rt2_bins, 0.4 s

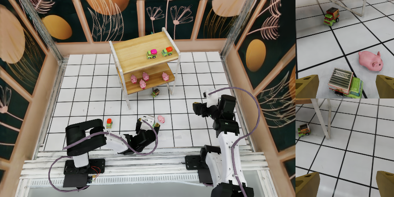R 257 -296 175, 80 21 -57, 25 -97 0, 65. L 209 -34 57, 84 -36 -42, -39 -92 0, 65. Camera -178 -9 967, 51 -2 -86, -3 -100 0

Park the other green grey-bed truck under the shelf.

0 128 128 128 128 128 128 76 131 126 123 127 128 128 73
